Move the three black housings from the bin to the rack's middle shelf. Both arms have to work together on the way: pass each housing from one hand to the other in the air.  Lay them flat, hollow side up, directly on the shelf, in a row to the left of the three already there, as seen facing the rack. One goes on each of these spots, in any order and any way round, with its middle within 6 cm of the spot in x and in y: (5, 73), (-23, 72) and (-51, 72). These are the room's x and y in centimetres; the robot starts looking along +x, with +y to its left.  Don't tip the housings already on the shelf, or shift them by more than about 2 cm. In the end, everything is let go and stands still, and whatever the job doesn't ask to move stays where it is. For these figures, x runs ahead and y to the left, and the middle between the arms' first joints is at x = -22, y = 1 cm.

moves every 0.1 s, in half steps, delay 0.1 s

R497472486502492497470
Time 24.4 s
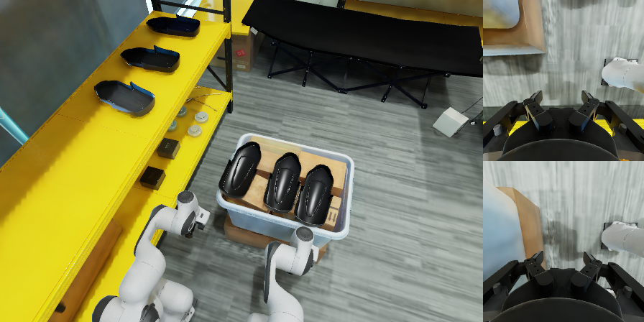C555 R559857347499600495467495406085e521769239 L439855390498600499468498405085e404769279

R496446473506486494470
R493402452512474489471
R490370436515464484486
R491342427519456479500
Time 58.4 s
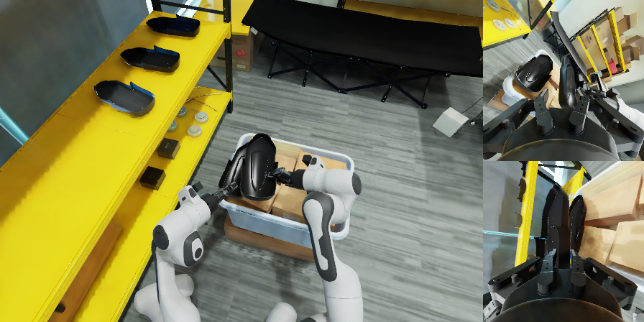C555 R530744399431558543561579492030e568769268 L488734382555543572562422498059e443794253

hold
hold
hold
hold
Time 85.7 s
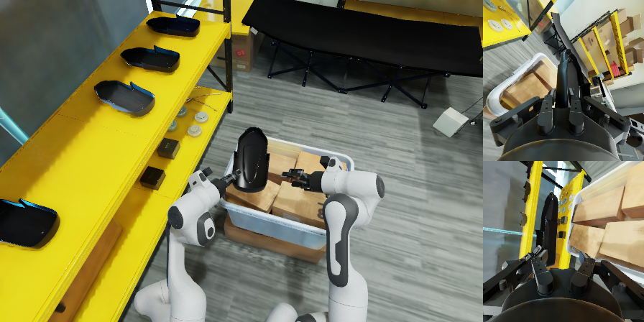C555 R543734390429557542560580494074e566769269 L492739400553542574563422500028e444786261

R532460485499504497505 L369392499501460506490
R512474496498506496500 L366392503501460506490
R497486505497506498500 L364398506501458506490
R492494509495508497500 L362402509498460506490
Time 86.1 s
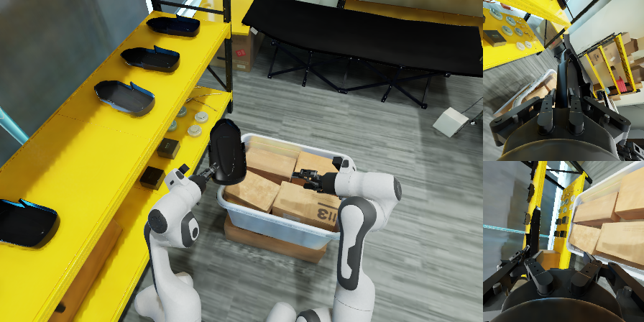C555 R550729386428556542560580497085e568769272 L470725398537543582562423513028e446785264

R492496512495508497500 L359410514497460505490
R495496511495508497500 L355414517497460505490
R496496509495508497500 L348424520497458505490
R497498508497506498500 L345436517497458505490
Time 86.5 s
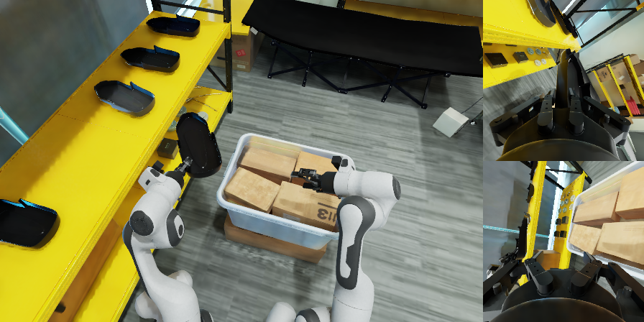C555 R549728386429556542560580495085e567769273 L447715397517545588560424527028e448782270

R499498504 L341448515497456505490
L339458511498456506490
R504502498 L339470508498456506490
R505502496 L340478507498454506490
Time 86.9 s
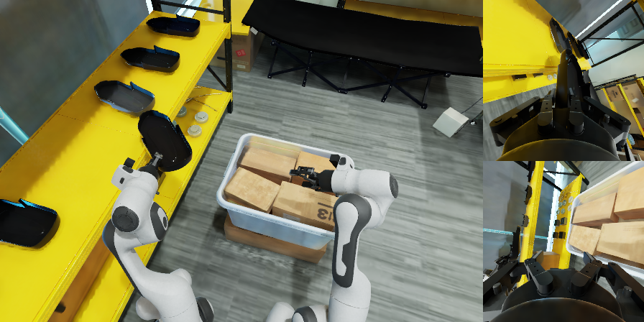C555 R548728388431558543561579493085e565768274 L424710398498546589554426540028e449778276

R503502495 L338484506498454506490
R502502497 L337486507500454507490
L335486511502454508490
L332490511502454508490
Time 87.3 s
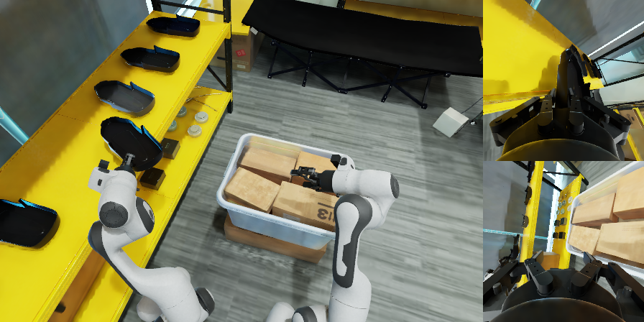C555 R549728387431558544561579492085e565768274 L398711396476549584544428554028e450776281

L334494512503456507490
L335496511503456507490
L343498509502458508490
L353500508502460508490
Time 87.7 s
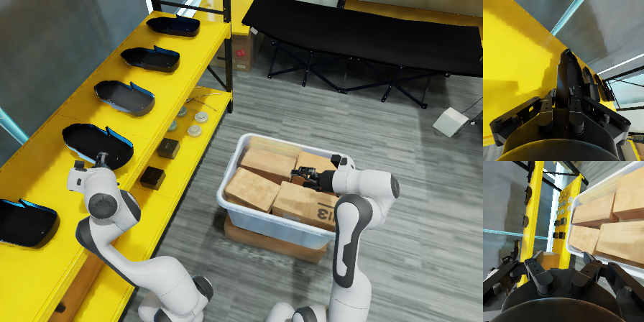C555 R549728387431558544561579492085e565768274 L373712396457549576531430564028e450773289

L374508510502464508490
L388514510502468508490
L411526511502474508490
L428534510502478508490
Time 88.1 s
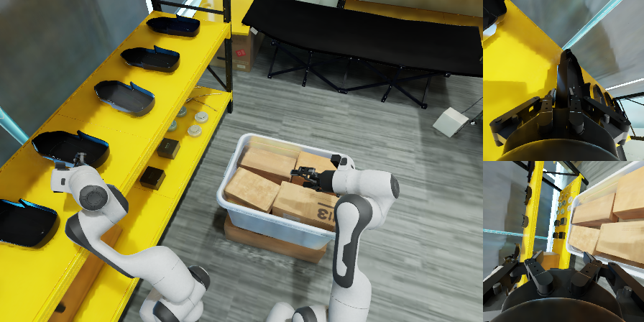C555 R549728387431558544561579492085e565768274 L350716396442549565519431570028e448770296

L451538509502484508490
L467540507502488508490
L483534503503492507490
L494528498503492507490
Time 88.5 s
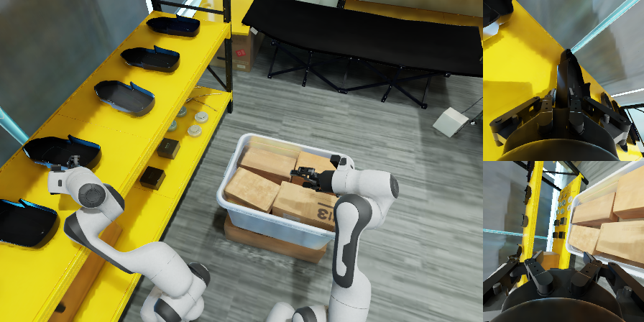C555 R549728387431558543561579492085e565768273 L341723397438550561514431571028e448770298

L503512495502494508490
L508502496502494508490
L508500496501494506490
L505498496501496506490
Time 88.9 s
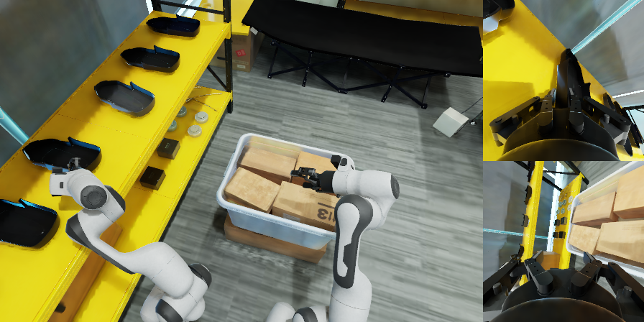C555 R549728387430557543561579493085e566768273 L340726397437549560514431571028e449771298

L502498497501496506490
L502498497501496506490
L501498498501496506490
L501496498501496506490
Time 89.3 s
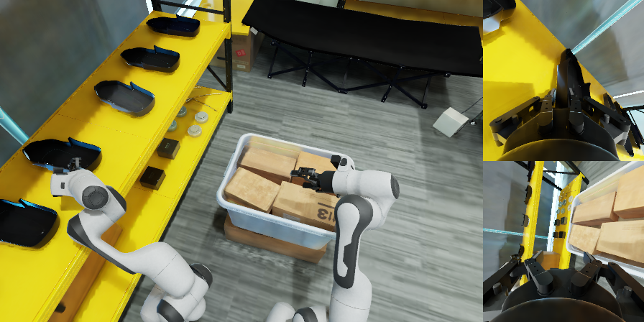C555 R549728387430557543561579493085e566768273 L341726397436549560514431571028e450771298

L503496499
L503496499
L502496501
hold
